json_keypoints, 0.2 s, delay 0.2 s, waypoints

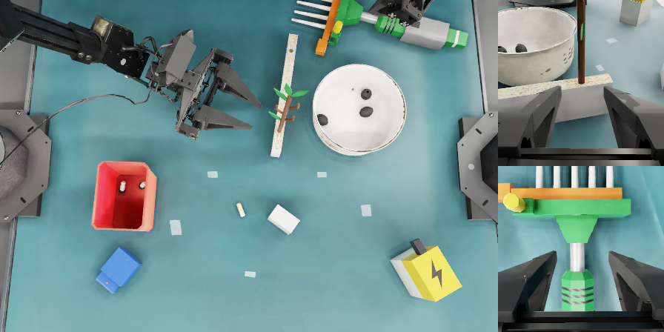R 302 -221 85, 16 49 -86, 96 -28 2, 46. L 80 12 84, -38 -91 -17, -92 38 1, 36. Camera -158 7 791, 20 0 -98, 1 -100 0
{"right": {"points": [283.5, -279.4, 188.1, 270.8, -211.8, 84.5, 333.7, -230.2, 85.5]}, "left": {"points": [124.9, 121.0, 105.1, 54.0, 22.4, 84.6, 105.6, 1.2, 84.0]}}

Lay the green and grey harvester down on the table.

{"done": true}
